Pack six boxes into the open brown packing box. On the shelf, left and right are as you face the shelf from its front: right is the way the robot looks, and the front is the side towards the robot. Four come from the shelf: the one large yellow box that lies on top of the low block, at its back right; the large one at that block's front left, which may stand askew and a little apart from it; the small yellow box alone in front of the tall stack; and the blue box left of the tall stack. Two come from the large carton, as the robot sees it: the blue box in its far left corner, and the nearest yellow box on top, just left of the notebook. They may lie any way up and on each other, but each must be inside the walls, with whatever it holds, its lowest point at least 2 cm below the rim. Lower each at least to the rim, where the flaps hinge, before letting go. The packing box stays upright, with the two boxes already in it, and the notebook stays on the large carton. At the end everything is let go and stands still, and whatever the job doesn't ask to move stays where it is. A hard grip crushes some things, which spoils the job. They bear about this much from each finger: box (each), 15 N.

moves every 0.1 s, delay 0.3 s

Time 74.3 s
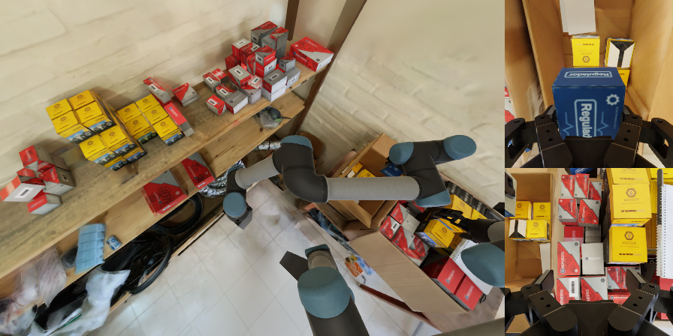C567 R682650260526594523566500425085 L682681329517597516432500573061

L519576518
L515571514
L507561508
L503553504
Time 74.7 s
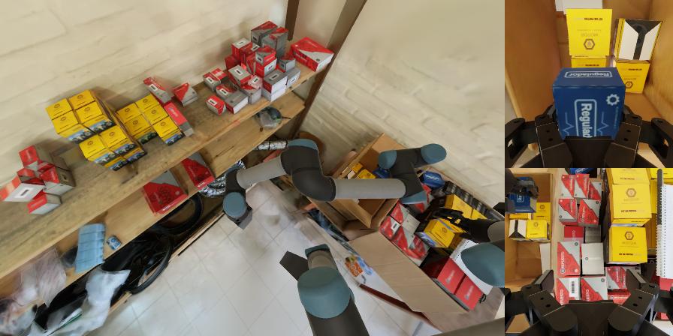C567 R682650260526594523566500425085 L693711338518597516432500573061

L500541501
L500534501
L499528501
L499527501
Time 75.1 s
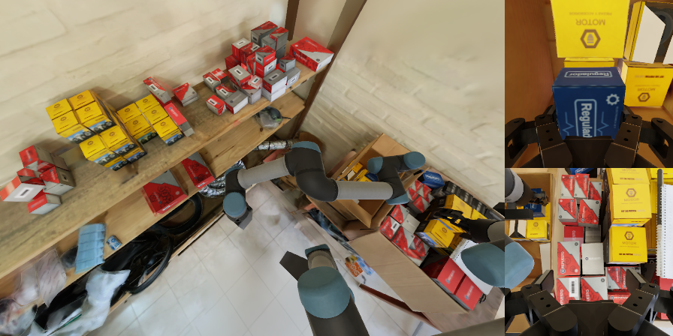C567 R682650260526594523566500425085 L695729340518597516432500573061

L499519501
L500511501
L500505501
L500505501
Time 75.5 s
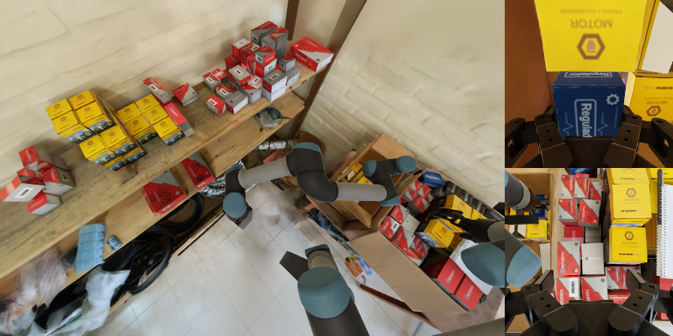C567 R682650260526594523566500425085 L695737340518597516432500573061

L500504501
L500504501
L500503501
hold
hold
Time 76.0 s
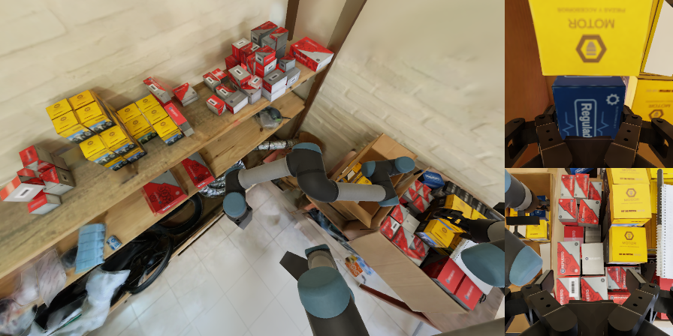C567 R682650260526594523566500425085 L695738340517597516432500573061

hold
L500500500501500500512
L500500500501500500512
L500500500500500500511
hold
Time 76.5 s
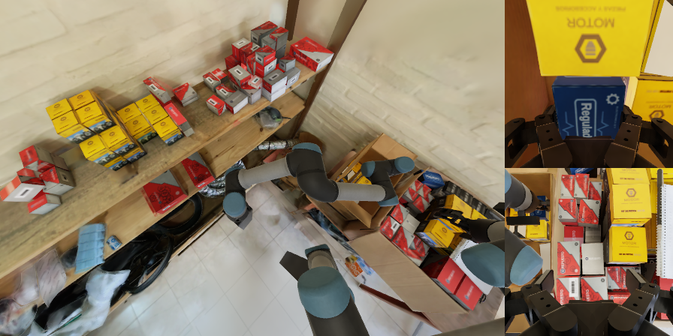C567 R682650260526594523566500425085 L695738340517597516432500573061

hold
hold
hold
hold
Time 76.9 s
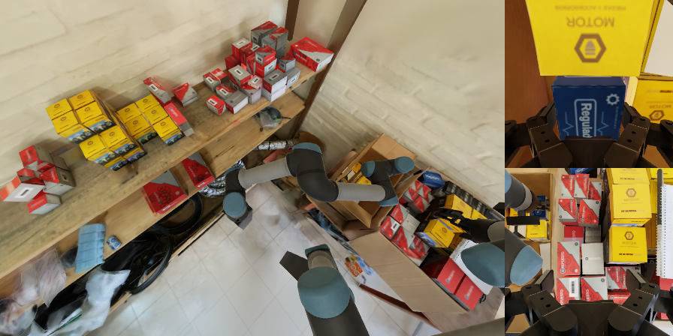C567 R682650260526594523566500425085 L695738340517597516432500573072

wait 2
L500483499
L500466499
L498442498
L497430497
L491421490
L486420484
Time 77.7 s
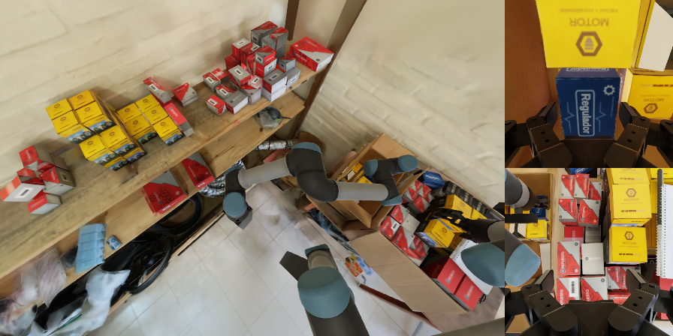C567 R682650260526594523566500425085 L695732340517597516432499573072

L479421478
L476422476
L470425475
L467426475
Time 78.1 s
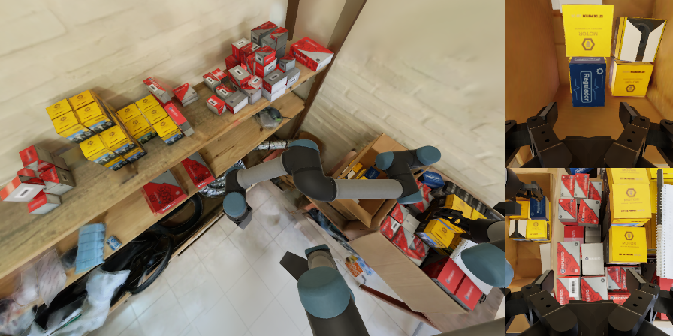C567 R682650260526594523566500425085 L691707336516597516432499573072

L457431481
L450436487
L440445498500500499513
L436451504500500499513
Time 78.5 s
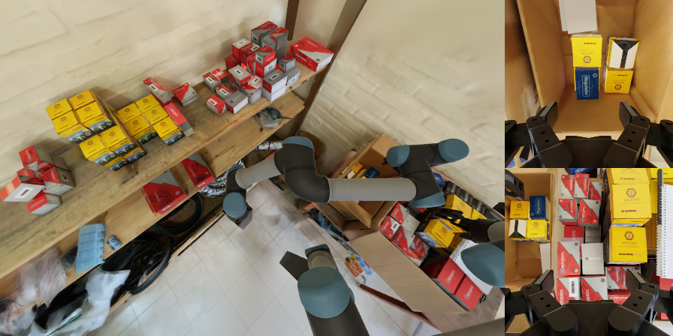C567 R682650260526594523566500425085 L678679327516597516432499573072

L430461512500500499512
L428467517
R510510495497500505500 L427475523
R521519490494500510500 L427477526
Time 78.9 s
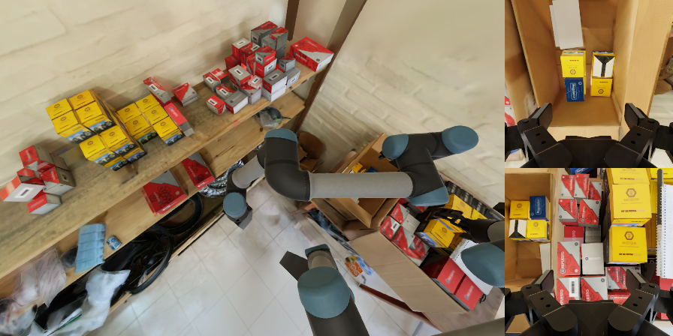C567 R682650260526594523566500425085 L659663327517597516432500573085

R532528485492500514500 L426481528
R534529485491501515500 L426481529
R535530484491501515500 L427483529
R535530484491501515500 L429483528
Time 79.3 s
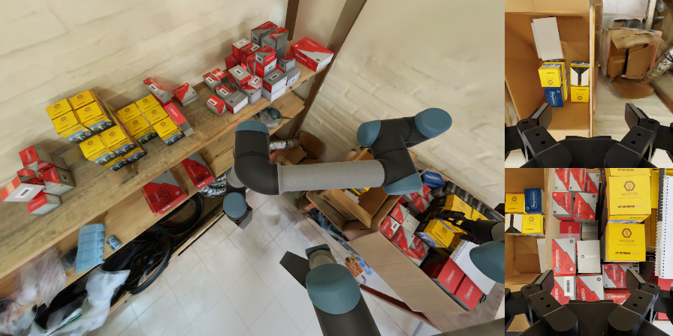C567 R688656258516597517566502425085 L630654336517597516432500573085

R534529484492500514500 L439486523
R532527486492500514500 L449488519
R520516491495500509500 L472492511
R509506496497501504500 L487496505
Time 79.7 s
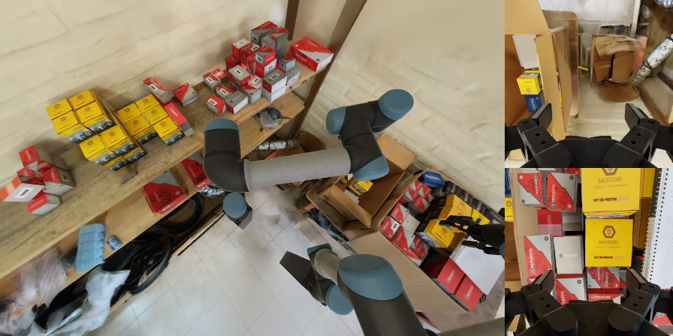C567 R700667252497600506565507424085 L605649346517597516432500573085

L498499501
L498499501
L499498500
L499498500
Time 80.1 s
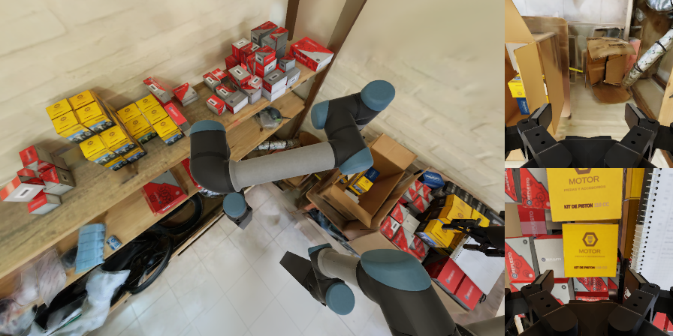C567 R705671250489599502564508423085 L599647348517597516432500573085

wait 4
R499512500
R498523500
R497527500
R497520500
R497517500
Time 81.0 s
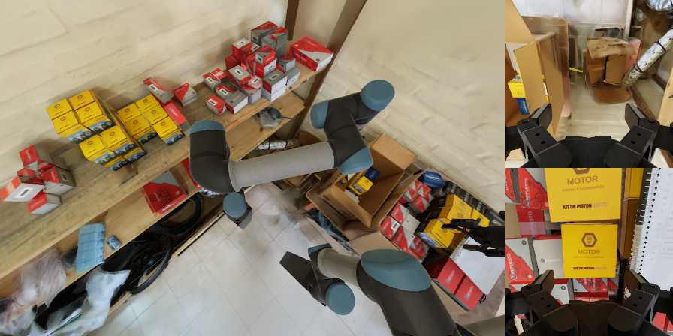C567 R705675250489599501564508423085 L598647348518597516432500573085

R497517500
R497518501
R496518501
R497512501
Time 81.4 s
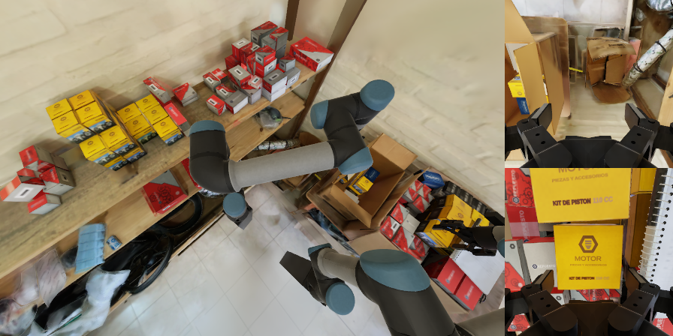C567 R705681250489599501564508423085 L598647348518597516432500573085

R498506500
hold
hold
hold
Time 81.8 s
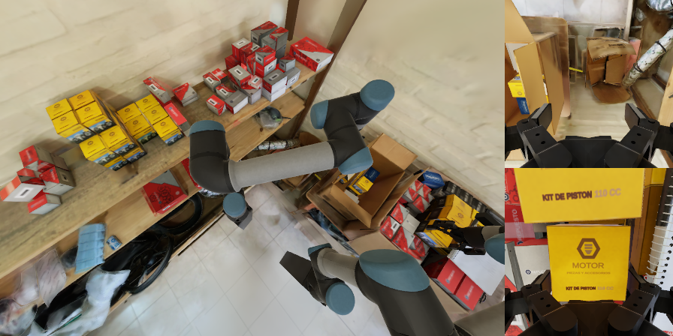C567 R704686250490599501564508423085 L598647348518597516432500573085

hold
hold
R499500500500499500490
R499500500500499500490
R499500500500500500491
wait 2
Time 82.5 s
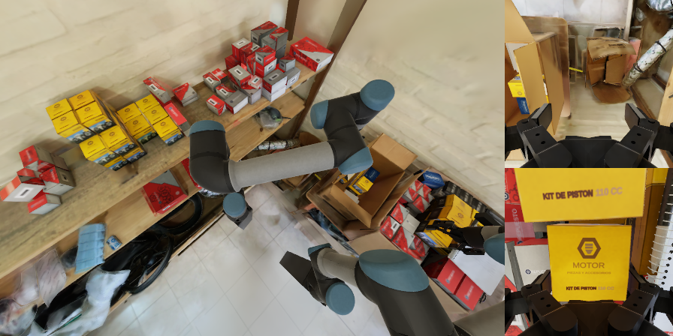C567 R704686250490599501564508424080 L598647348518597516432500573085

hold
hold
hold
hold
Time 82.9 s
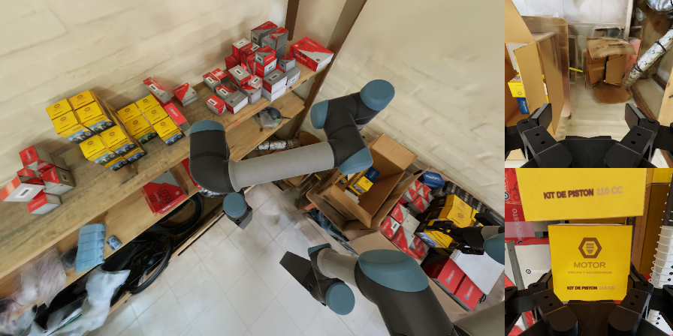C567 R704686250490599501564508423075 L598647348518597516432500573085

hold
R498491500
R497483499
R496475499
R496473499
R496472499
R496471499
R498480500
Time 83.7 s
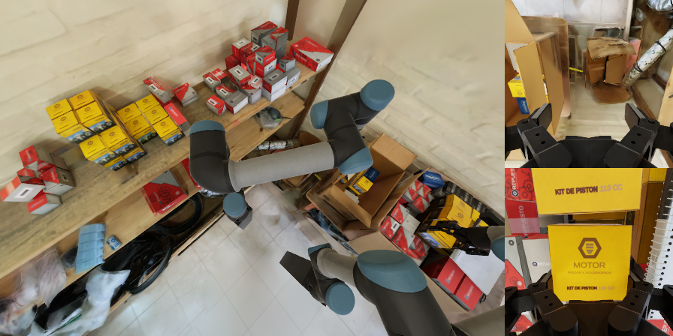C567 R702681250489599501564508423075 L598647348518597516432500573085

R500489500
R501497501
R501497500
R501497500
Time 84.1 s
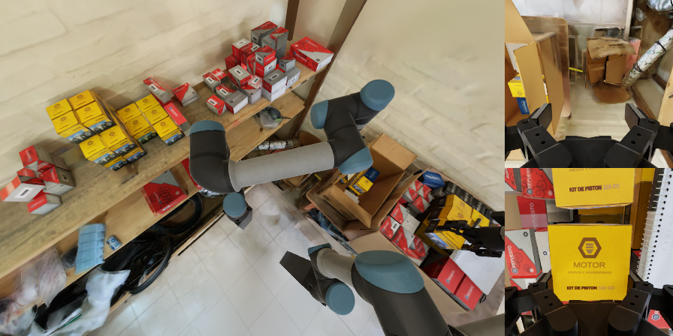C567 R701673249489599501564508423075 L598647348518597516432500573085

R502497500
R501498500
hold
hold
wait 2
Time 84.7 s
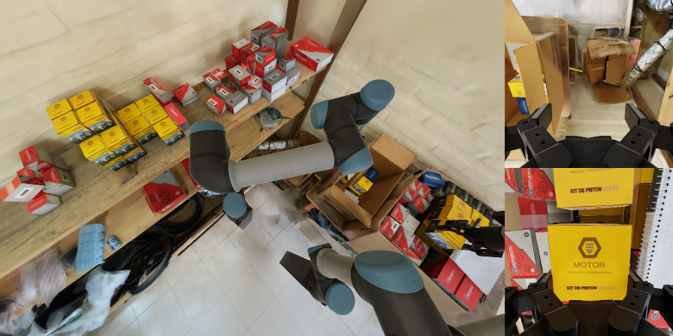C567 R701673249489599501564508423075 L598647348518597516432500573085

R493491507
R486481514500499499500
R475480527
R469487536500499498500
R467494551
R470496561500499497500
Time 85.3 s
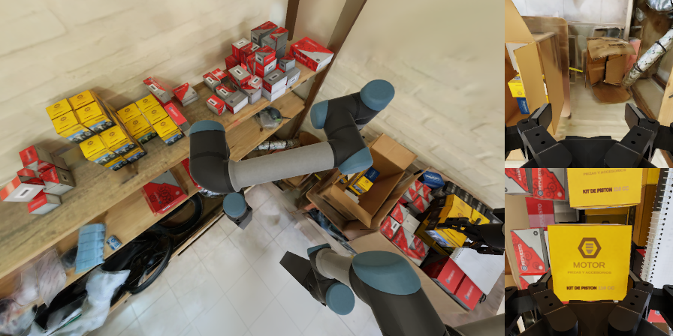C567 R697668254490600501564507424075 L598647348518597516432500573085

R479499571500498498500
R487500575500498497500
R498502578499498498500
R503503578499499497500
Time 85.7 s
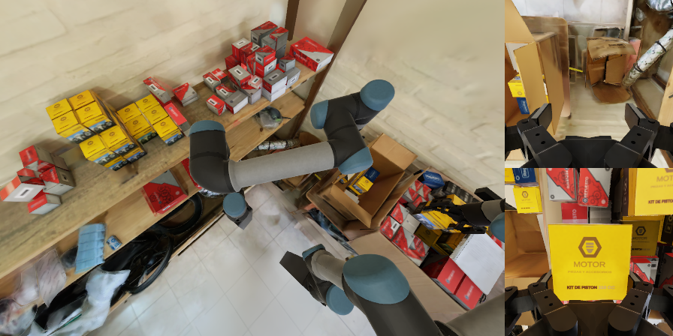C567 R687666271493600501565506424075 L598647348518597516432500573085

R507505577499499498500
R508505577500499497500
R509513575500498498500
R509521572499498497500
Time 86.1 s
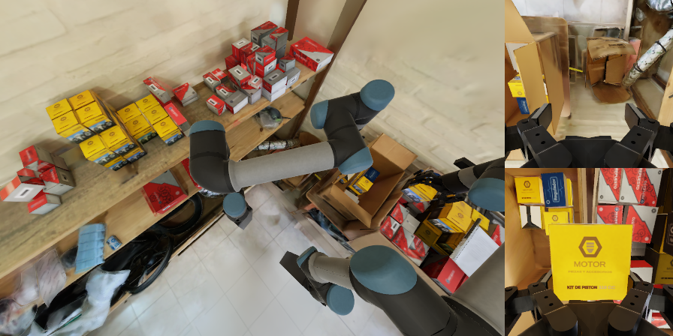C567 R687667302496600501566503425075 L598647348518597516432500573085

R507539561
R505551551
R503566531
R501572520
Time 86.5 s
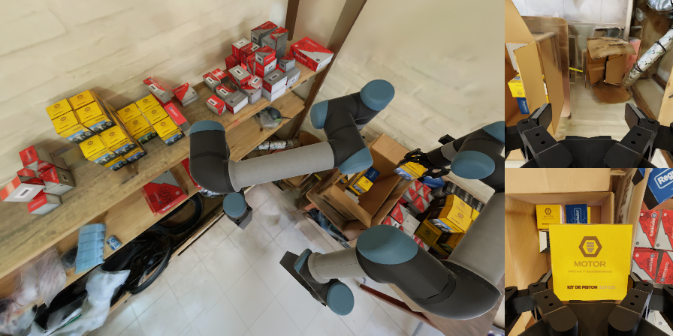C567 R690671325499600501568501426075 L598647348518597516432500573085

R499571507
R499564504
R498553500
R498546500
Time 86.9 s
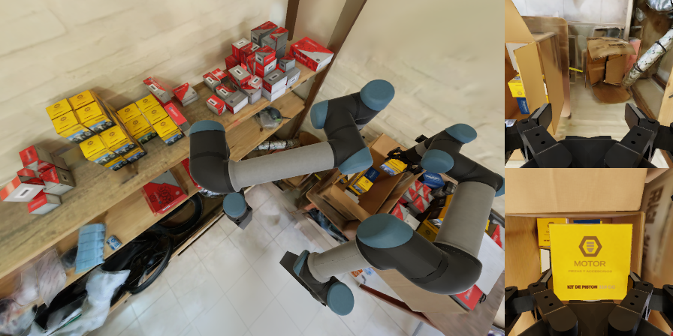C567 R691693336500600501568500426075 L598647348518597516432500573085

R498535499
R498530499
R498525499
R498525500
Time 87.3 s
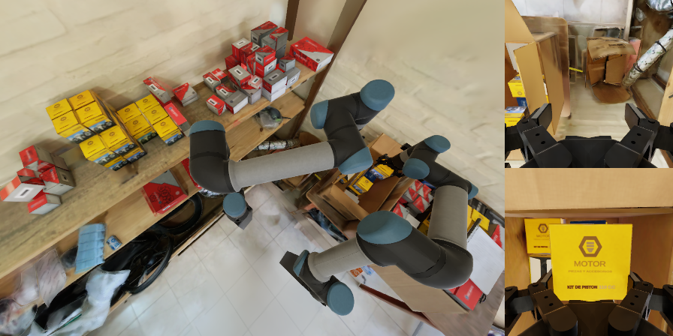C567 R691711336500600501568500426075 L598647348518597516432500573085

R499517500
R499510499
R498504499
R498504499
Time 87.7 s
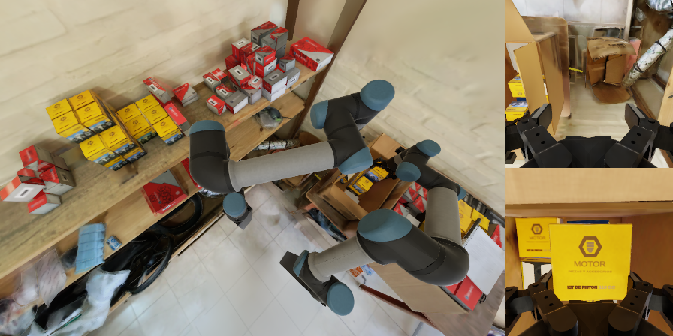C567 R691719336500600501568500426075 L598647348518597516432500573085

R499503499
R499503499
R499502500
R499502500
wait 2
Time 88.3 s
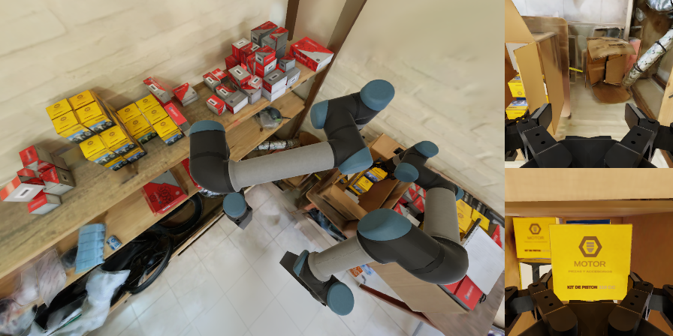C567 R691720336500600500568500427075 L598647348518597516432500573085

hold
hold
R499500500500500500509
R500500500500500500509
R500500500500500500509
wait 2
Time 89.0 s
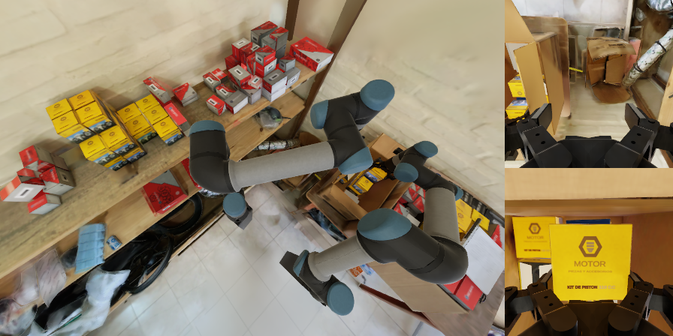C567 R691721336500600500568500427080 L598647348518597516432500573085

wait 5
R500482500
R500465500
R500440500
R500428500
R505418499
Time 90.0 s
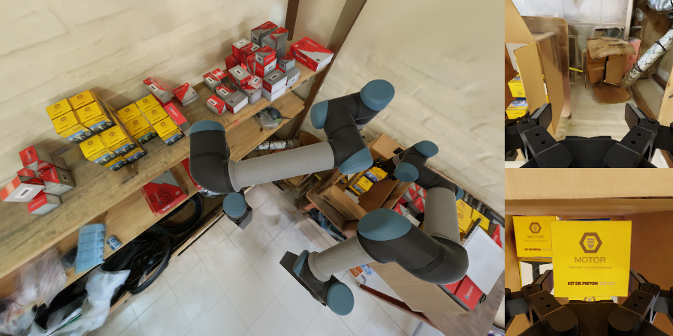C567 R691718336499600500568500427085 L598647348518597516432500573085

R509418497
R517436494501505498500
R521453491501510497500
R523475490501517497500
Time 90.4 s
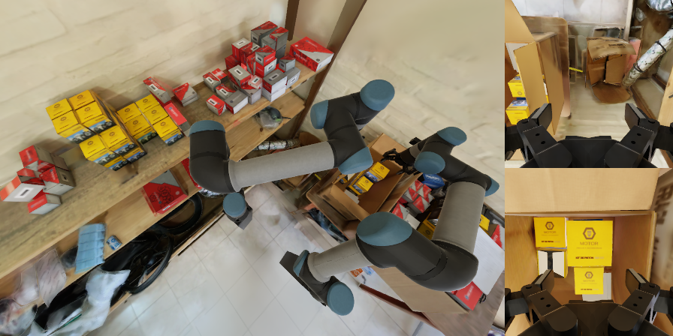C567 R692690336499600500568500427085 L598647348518597516432500573085

R521482491501519497500
R522491491501522496500
R523492491501521496500
R526494489501522496500
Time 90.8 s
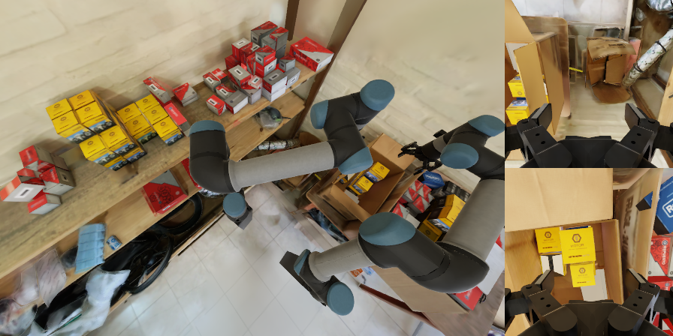C567 R698677333502600501558499418085 L598647348518597516432500573085

R527495489501521497500
R529498488501522496500
R530499489501522496500
R530500488501522496500
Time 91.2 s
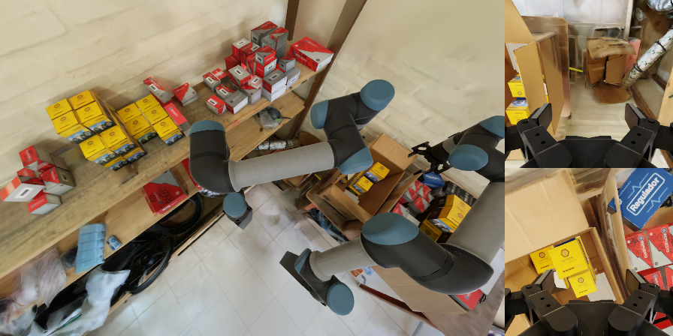C567 R706675330507600500534498406085 L598647348518597516432500573085

R530500488500522497500
R529501488500521497500
R529501489501521496500
R527503490501521496500
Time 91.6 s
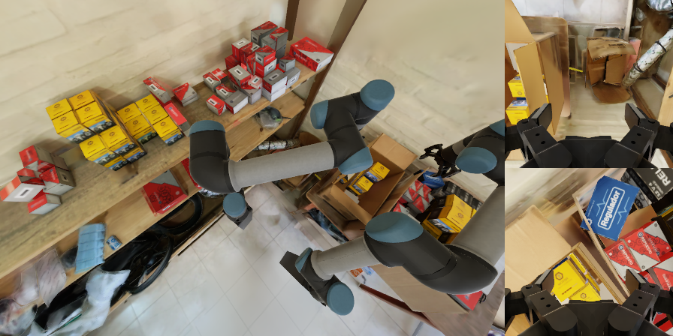C567 R716674326511599499507498400085 L598647348518597516432500573085

R525503491501522496500
R528507491500517498500
R531510490500511498500
R535520491500504499500
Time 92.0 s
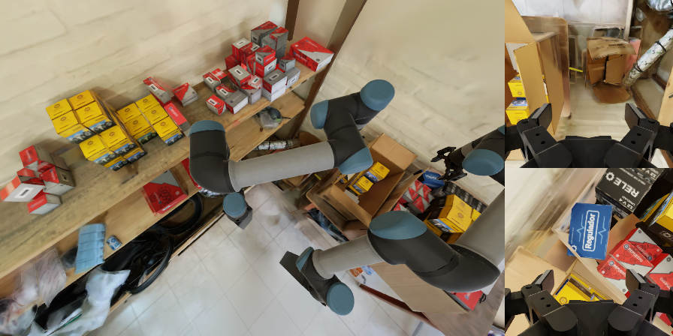C567 R725674323515599496481499402085 L598647348518597516432500573085

R535527493
R524521496
R511510498
R502501499
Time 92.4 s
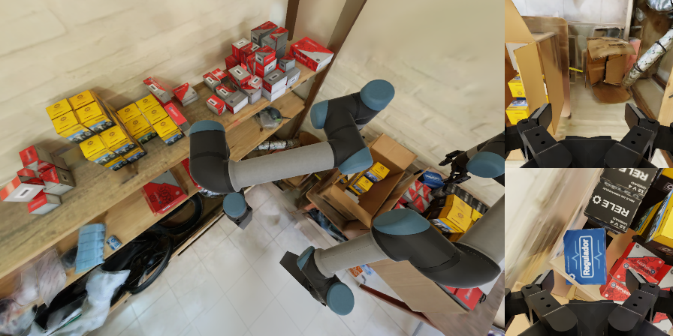C567 R738680319517598494469500405085 L598647348518597516432500573085

hold
hold
hold
hold
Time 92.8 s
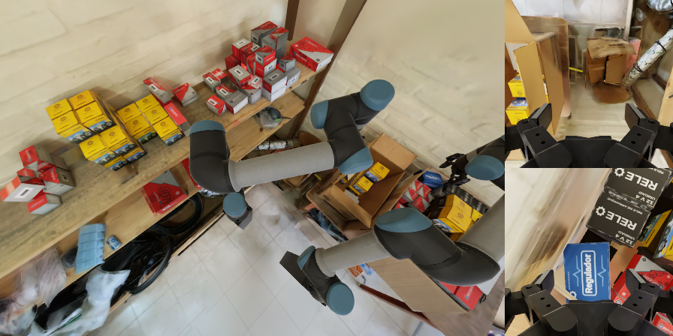C567 R740683319517598494469500405085 L598647348518597516432500573085

R498507501500502500490
R495513502500504500490
R495518502500503500491
R497517501
R498516500
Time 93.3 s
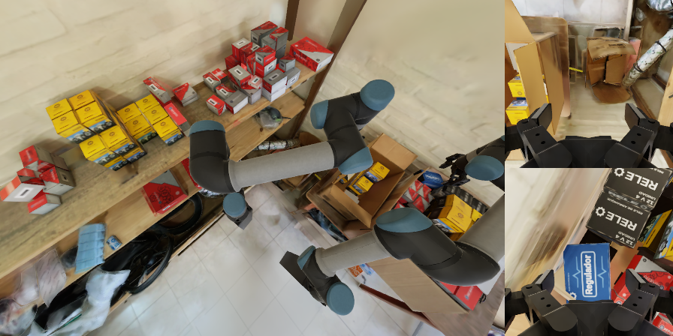C567 R740685319517598494466500406075 L598647348518597516432500573085

R498515500
R498514500
R498513500
R498511500
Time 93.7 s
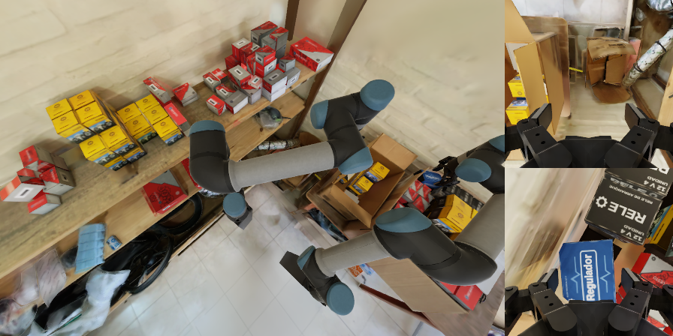C567 R740691319517598494466500406075 L598647348518597516432500573085

R498509500
R498504500
R498502500
R498500500
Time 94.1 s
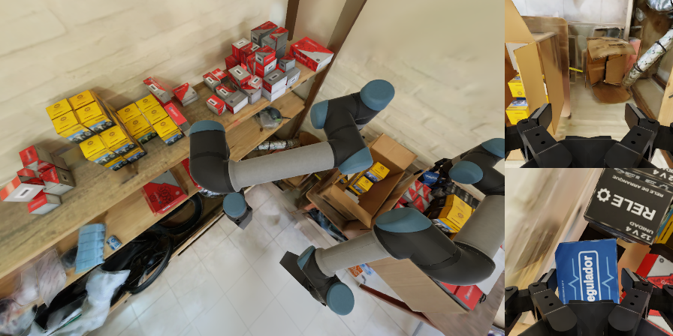C567 R740695319517598494466500406075 L598647348518597516432500573085

R498500500
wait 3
R499500500500500500489
R499500500500500500489
R500500500500500500490
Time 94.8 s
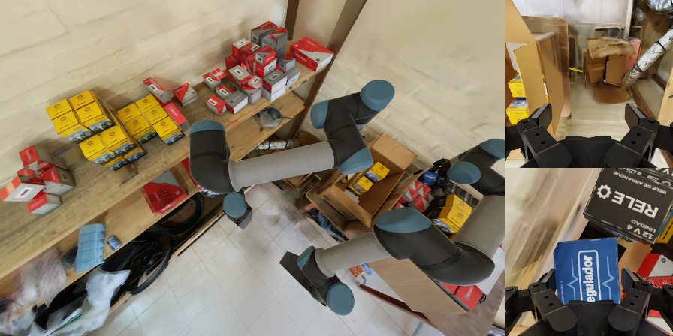C567 R739696319517598494466500406075 L598647348518597516432500573085

hold
hold
hold
hold
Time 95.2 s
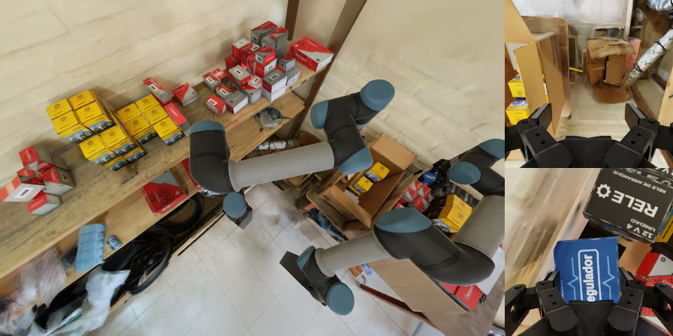C567 R739696319517598494466500406064 L598647348518597516432500573085

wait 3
R501489499
R501478498
R501468497
R502466497
R501465496
R499466496
R495469496501501500500
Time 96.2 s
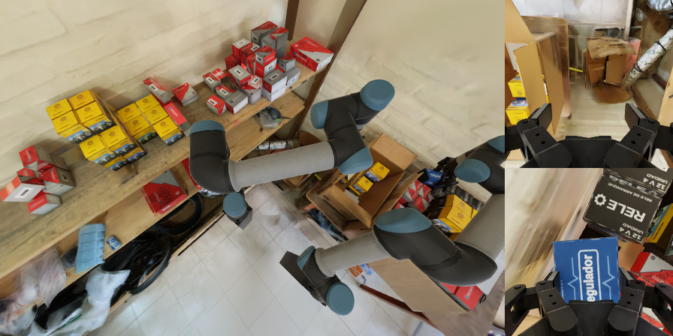C567 R739687319516598494466500406064 L598647348518597516432500573085

R493469497
R495479498
R498489499
R500497500
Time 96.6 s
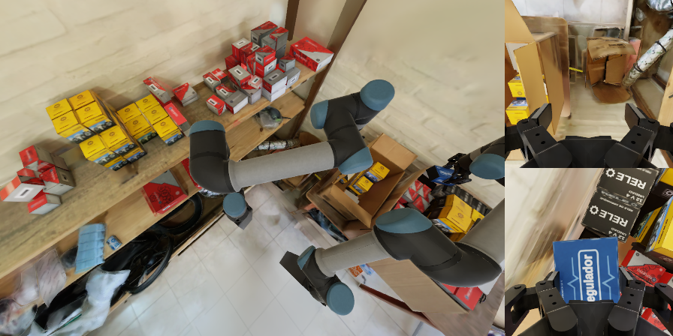C567 R738676318516598494465500406064 L598647348518597516432500573085

R500498500
R500498500
hold
hold
